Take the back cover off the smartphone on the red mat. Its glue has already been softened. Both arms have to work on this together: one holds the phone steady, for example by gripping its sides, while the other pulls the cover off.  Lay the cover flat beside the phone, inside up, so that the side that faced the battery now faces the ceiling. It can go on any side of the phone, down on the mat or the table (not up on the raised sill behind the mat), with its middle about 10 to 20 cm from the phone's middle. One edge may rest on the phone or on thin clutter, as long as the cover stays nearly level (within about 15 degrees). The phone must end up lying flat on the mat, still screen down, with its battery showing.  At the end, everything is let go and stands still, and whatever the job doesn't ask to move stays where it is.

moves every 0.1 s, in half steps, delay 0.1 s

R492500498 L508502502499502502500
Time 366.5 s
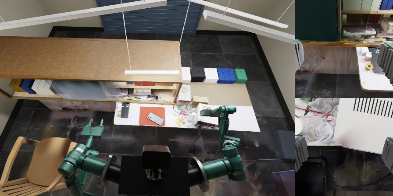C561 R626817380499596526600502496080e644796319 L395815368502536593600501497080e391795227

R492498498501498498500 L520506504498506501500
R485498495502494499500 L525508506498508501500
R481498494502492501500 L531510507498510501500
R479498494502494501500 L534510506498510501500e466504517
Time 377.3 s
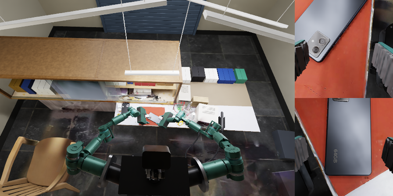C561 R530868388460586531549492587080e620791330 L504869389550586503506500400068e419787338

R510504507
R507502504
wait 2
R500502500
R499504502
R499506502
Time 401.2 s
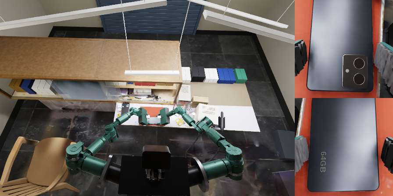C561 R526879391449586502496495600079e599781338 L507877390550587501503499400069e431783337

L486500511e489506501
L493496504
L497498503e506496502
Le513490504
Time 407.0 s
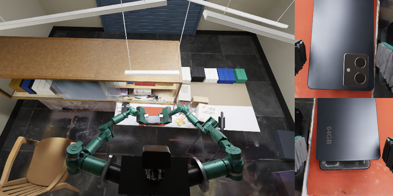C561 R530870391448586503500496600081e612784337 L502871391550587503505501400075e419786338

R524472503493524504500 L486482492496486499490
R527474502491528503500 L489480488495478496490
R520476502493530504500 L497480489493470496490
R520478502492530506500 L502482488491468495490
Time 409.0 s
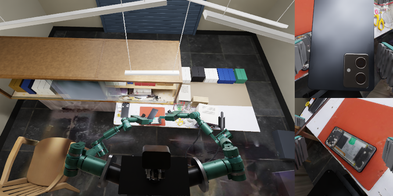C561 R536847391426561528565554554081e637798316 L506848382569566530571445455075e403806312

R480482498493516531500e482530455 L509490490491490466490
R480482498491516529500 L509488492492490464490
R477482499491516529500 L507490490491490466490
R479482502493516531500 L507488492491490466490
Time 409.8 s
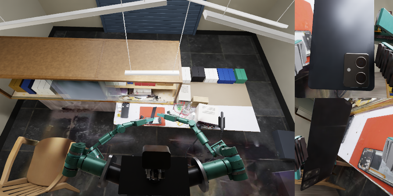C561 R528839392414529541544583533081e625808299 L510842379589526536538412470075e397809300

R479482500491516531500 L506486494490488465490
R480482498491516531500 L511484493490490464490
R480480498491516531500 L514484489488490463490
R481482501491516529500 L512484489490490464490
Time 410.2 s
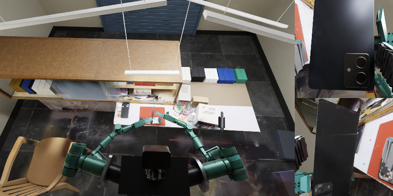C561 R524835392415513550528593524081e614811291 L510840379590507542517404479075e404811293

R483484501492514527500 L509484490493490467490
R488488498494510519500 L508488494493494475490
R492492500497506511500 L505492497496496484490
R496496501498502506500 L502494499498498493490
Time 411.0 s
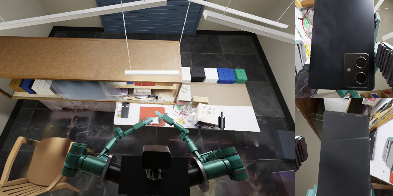C561 R521833392418503557515597518081e605811286 L512838378588492548499401484075e414812288

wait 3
R498500501
R496500501
R496498501
R494500500498500499500
R496500501
R498500501
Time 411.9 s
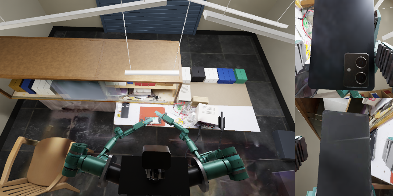C561 R520833392418503557516597517081e604811286 L512838377588492548499401484075e414812288

R495500503
R495502503
R496502501
R496500501499500498500
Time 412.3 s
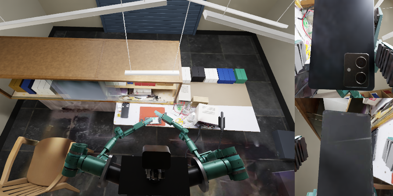C561 R519833393418503557515597517081e604811287 L512838377588492548499401484075e414812288

R494500500
R494500500
hold
R498500501
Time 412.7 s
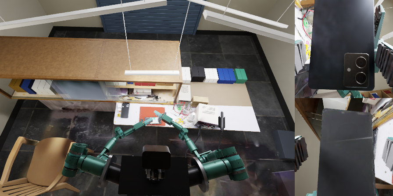C561 R518833393418504557516597516081e603811287 L512838377588492548499401484075e414812288

R496500501
R496502501
R494502500
R494500500
R494500500
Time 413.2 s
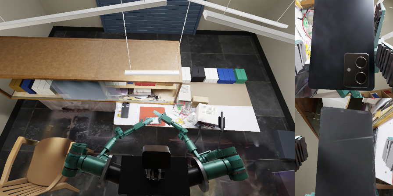C561 R517833393418504557516597516081e603811287 L512838377588492548499401484075e414812288

R496500501
hold
R498502501
R496504501
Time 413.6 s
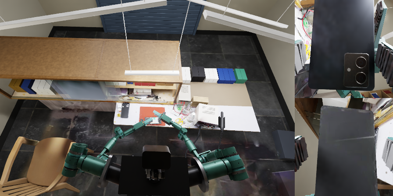C561 R516833393418504557516597516081e602811287 L512838377588492548499401484075e414812288

R496502501
R496502501
R496504501500498500500
R496504501
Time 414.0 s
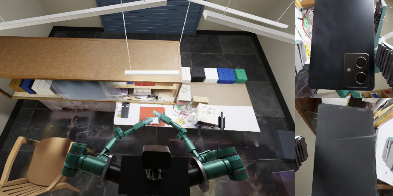C561 R515834393417505556516597516081e601810288 L512838377588492548499401484075e414812288

hold
R500504500
R500506500
R498506501499500502500
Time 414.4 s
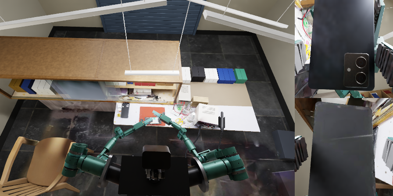C561 R515835393417505556517597516081e601810289 L512838377588492548499401484075e414812288

hold
R498500499498500506500
R496502499500498508500
R496502501500498508500
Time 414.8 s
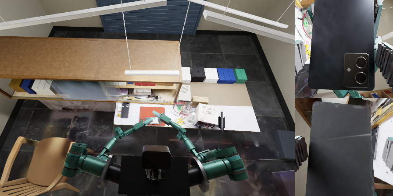C561 R515835393417502555513598516081e599810290 L512838377588492548499401484075e414812288

R496500501501498511500
R496500501501498511500
R496498501500500508500
R498496501500500508500
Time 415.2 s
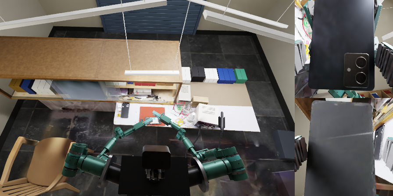C561 R514835393416496555506598516081e597809292 L512838377588492548499401484075e414812288

R496496499500498508500
R496496501500498506500
R498498501501500504485
R500498500499500502485
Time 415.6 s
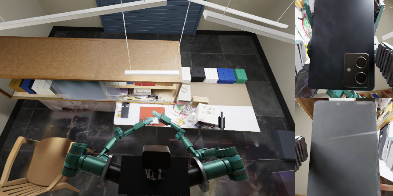C561 R514835394416492554501599517076e596808294 L512838377588492547500401483075e414812288

R500500500500500500491
R500500500500500500491
R500500500500500500491
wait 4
L500500500500500500514
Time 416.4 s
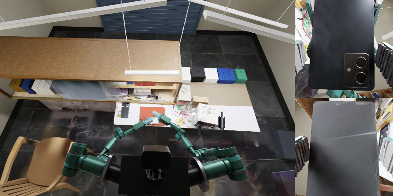C561 R514835394416492554501599517075e595808294 L512838377588492547499401483075e414812288

L500500500500500500505
hold
hold
hold
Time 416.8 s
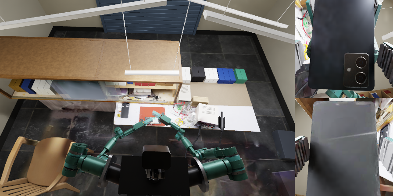C561 R513835393416492554501599517075e596808294 L512838377588491548499401484079e414812288

hold
R504502499 L499500498
R509502498 L495500496
R516502501 L493500496
R523506501 L493500496
R527510502500500494490 L495502496
R526512504500498487490 L495502496
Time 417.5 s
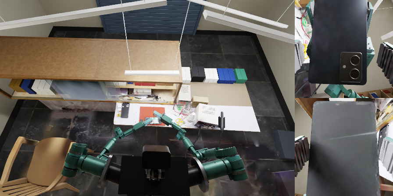C561 R517835393416492554502599517075e598808294 L511837376588491547499401484079e414812287

R522512504502498488490 L495500496
R519516506501500484490 L494500498e484500504
R519520506501500477490 L494500498e482500505
R519518506503498478490 L494502498
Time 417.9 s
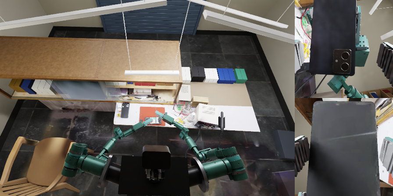C561 R522839395415504553515597517075e604810293 L510837376588491547498401484079e412812287

R519518508503498478490 L497502497
R518520510502498473490 L497500497
R517518507501498475490 L495500496
R519520508501498475490 L495500496
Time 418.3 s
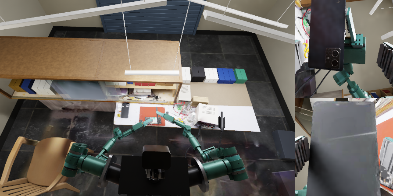C561 R525843396416518552531593518075e612810294 L509837375588491547499401484079e411812286

R520520510502498473490 L495500496
R520518510503498476490 L497502497
R518518510503498476490 L497502497
R518520510502498473490 L494500498e487500502
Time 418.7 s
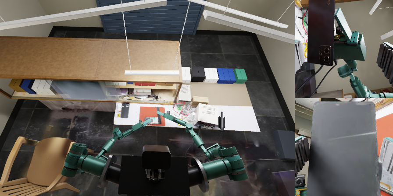C561 R529847398420532551547586519075e620809298 L509838375588491547499401484079e410812286

R518516510504498474490 L494500498e484500504
R520516510504498474490 L494500498
R520520510502498473490 L495502496
R520518510503498476490e506492516 L495502496
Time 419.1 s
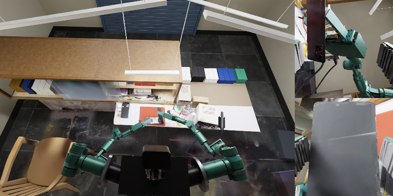C561 R533851400427547550562575520075e626807304 L508838374588491547499401484079e408812286

R520516510504498474490e497496511 L495500496
R520518510502498473490 L495500496
R517516512503498476490 L497500497
R518518510501498475490 L497500497
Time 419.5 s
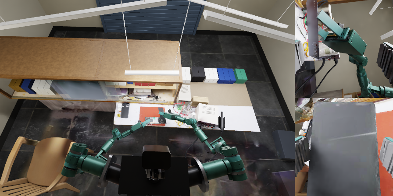C561 R537855402435557550574564522075e627805307 L507838374588491547499401484079e407813285

R518518510502498473490 L495500496
R516514509503498476490 L494502498
R516516509503498476490 L496500499
R518518510501498475490 L495500496
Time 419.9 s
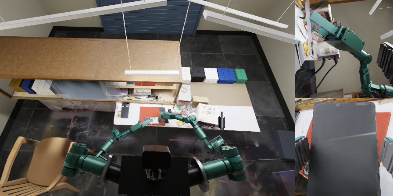C561 R541859403447568550584548524075e624804310 L506838373588491547499401484079e407813285

R516516509501498477490 L495502496
R515516511501498475490 L495502496
R518518510502498473490 L495500496
R516514509501498477490 L496500499e486500504
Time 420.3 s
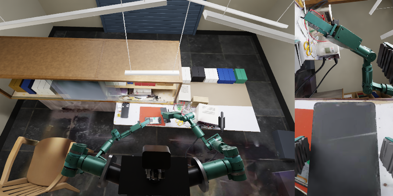C561 R545863406461577551592529526075e619803313 L505838373588491547499401484079e406813284

R516516509501498477490 L496500499e486500504
R516516509503498476490 L494500498
R514516508503498478490 L495500496
R509510505500500487490
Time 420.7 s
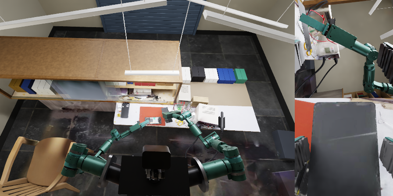C561 R549867408474582551595513528075e615801316 L504838372588491547499401484079e404813285

R505510504500500492490
R505514504500500492490 L498500499
R505516504500500492490 L496500499
R505514504500500492490 L496500499
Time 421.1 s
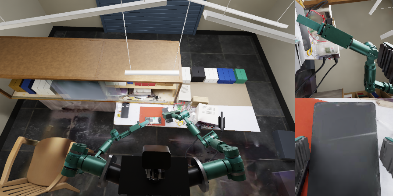C561 R550870408479584551596507527075e612801317 L503838372588491547499401484079e404813284

R504514501500500492490 L497500497
R502508501
R502508501501498498490
R501510502 L498500499
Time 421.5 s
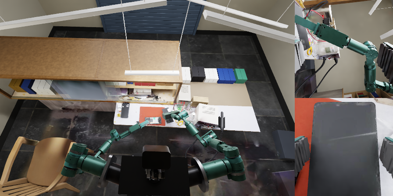C561 R551872409482584551596503528075e610800317 L503838372588491547499401484079e403813284

R502510501501500498490
R500508500
R500508500501500498490 L498500499
R500508500 L498502499
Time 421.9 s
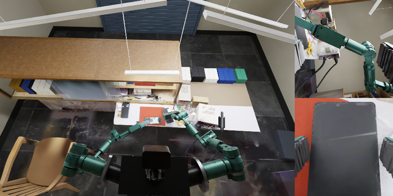C561 R552874409483584551596502528075e610800318 L503838372588491547499401484079e403813284

R499506502 L498502499
R500506500
R500506500499500498490 L498500499
R500506500
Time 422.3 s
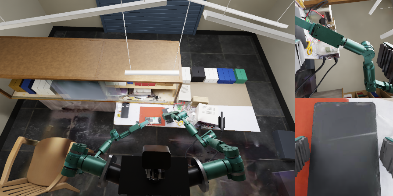C561 R552875409484584551596501528075e609800318 L503838372588491547499401484079e403813284

R499502502
hold
R500504500 L498500499
R500504500
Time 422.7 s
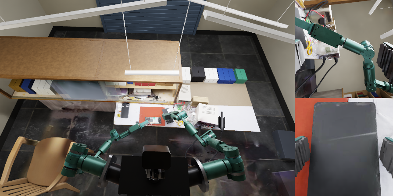C561 R552876409485585551596501528075e609800318 L503838372588491547499401484079e403813284

R500504500 L499500498
R498506499
R498506499 L496500499
R500504500
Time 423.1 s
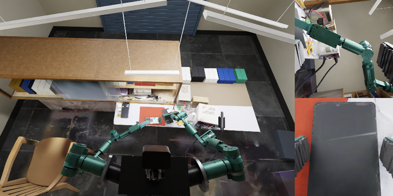C561 R552877409485585551596501528075e608800318 L502838371588491547499401484079e403813283

R500504500 L499500498
hold
hold
hold
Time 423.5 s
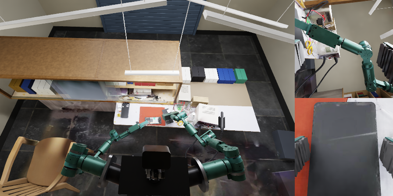C561 R552878409485585551596501528075e608800318 L502838371588491547499401484079e402813283

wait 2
R500502500
R499504502
R499504502
R500504500
R500506500
R500504500
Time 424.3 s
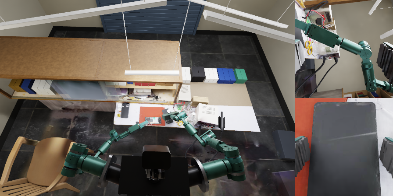C561 R552879409485585551596501528075e608800318 L502838371588491547499401484079e402813283

R500504500
R500504500502500499490
R500504500
R500500500
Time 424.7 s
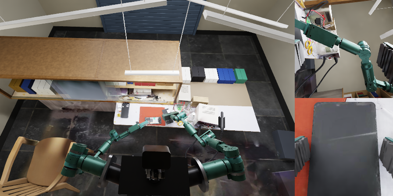C561 R552879409485584552596500528075e607800318 L502838371588491547499401484079e402813283

R500500500
hold
hold
R500500500500500500514
R500500500500500500506
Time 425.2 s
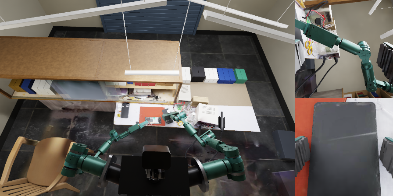C561 R552879409485584552596499528077e607800318 L502838371588491547499401484079e402813283

hold
hold
hold
hold
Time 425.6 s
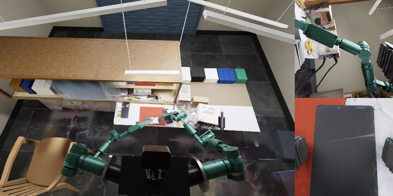C561 R552879409485584552596500528080e608800318 L502838371588491547499401484079e402813283

R500496500
R500492500
R502474494
R503458490
R508442481
R509430471
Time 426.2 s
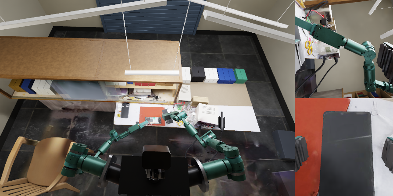C561 R551870407485584552596500528080e610801316 L502838371588491547499401484079e402813283

R508446475
R507464483
R504482493
R502496499
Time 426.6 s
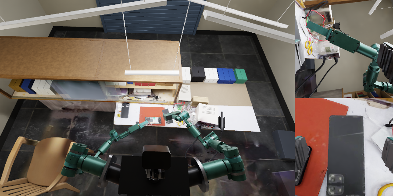C561 R552862403485584552596500528080e614802315 L502838371588491547499401484079e402813283

hold
hold
hold
hold
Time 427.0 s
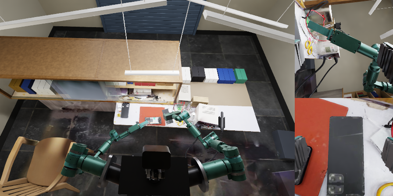C561 R553862403485584552596500528080e614802315 L502838371588491547499401484079e402813283

hold
hold
hold
hold
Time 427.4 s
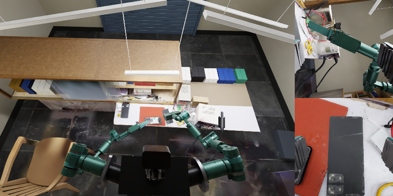C561 R553862403485584552596500528080e614802315 L502838371588491547499401484079e402813283

hold
hold
hold
hold
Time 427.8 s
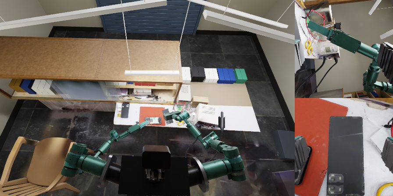C561 R553862403485584552596500528080e614802315 L502838371588491547499401484079e402813283

done
